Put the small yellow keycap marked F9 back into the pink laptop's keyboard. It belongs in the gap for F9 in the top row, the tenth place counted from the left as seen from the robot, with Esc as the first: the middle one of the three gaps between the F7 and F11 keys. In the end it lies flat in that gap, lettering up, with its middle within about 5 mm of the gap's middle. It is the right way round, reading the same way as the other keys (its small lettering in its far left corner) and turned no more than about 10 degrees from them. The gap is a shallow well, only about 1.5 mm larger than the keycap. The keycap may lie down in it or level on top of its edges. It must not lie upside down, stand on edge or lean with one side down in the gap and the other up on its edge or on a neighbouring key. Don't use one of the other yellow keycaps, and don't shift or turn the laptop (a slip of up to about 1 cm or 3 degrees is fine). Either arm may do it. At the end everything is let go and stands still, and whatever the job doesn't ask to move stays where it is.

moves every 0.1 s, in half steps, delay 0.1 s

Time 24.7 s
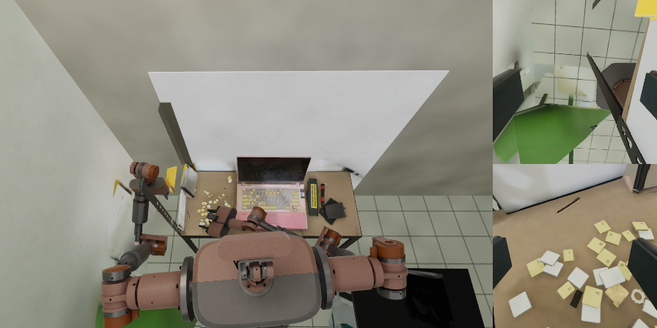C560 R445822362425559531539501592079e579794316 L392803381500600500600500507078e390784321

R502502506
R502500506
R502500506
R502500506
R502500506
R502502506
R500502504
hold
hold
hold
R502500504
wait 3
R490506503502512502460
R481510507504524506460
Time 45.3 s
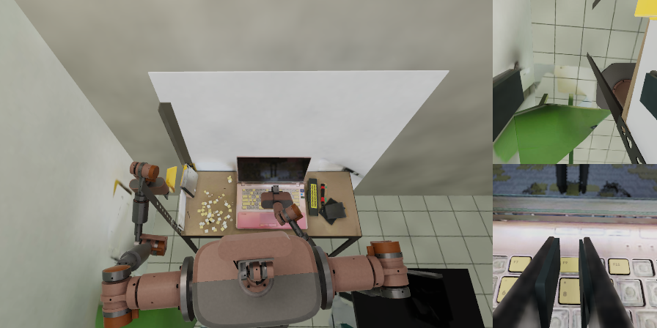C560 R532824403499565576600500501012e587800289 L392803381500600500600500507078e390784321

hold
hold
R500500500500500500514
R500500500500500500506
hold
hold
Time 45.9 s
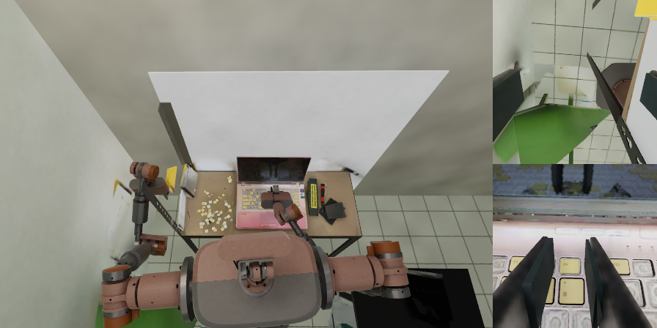C560 R532824403499565576600500501018e587800290 L392803381500600500600500507078e390784321

hold
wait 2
R500494500
R500490500
R500476494500500500532
R499464486500500500532e514502523
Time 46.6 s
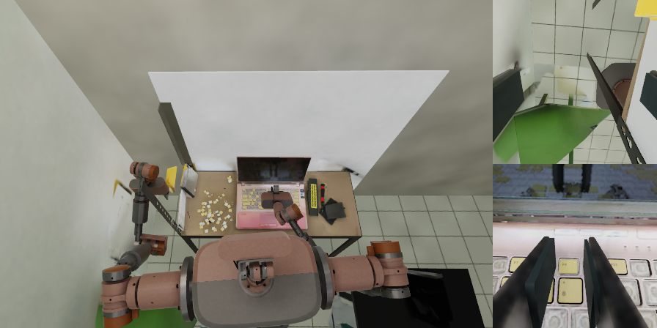C560 R532823402500565576600500500028e587800290 L392803381500600500600500507078e390784321

R498456474500500500512e518502521
R499450464
R498470478
R500490496
hold
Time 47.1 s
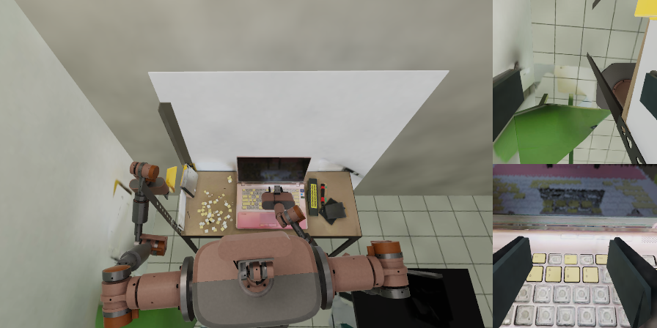C560 R532813397500565576600500500050e589801292 L392803381500600500600500507078e390784321

hold
hold
hold
hold
hold
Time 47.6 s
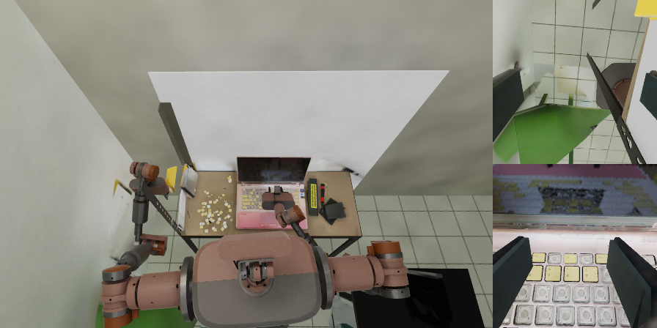C560 R532813397500565576600500500050e589801292 L392803381500600500600500507078e390784321

hold
hold
hold
hold
hold
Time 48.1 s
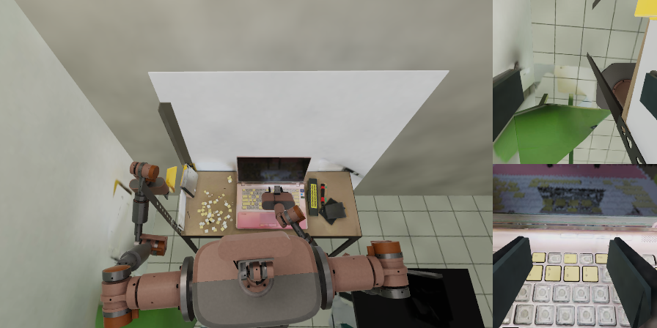C560 R532813397500565576600500500050e589801292 L392803381500600500600500507078e390784321

hold
hold
hold
hold
hold
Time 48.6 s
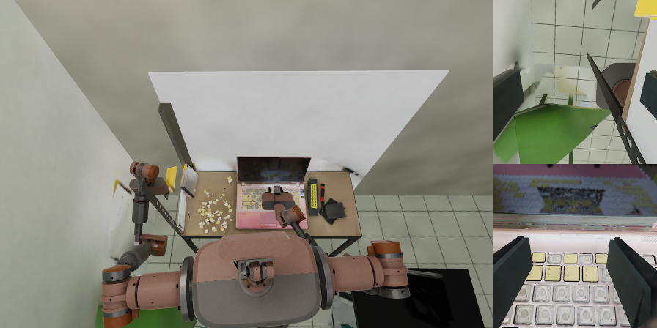C560 R532813397500565576600500500050e589801292 L392803381500600500600500507078e390784321

done
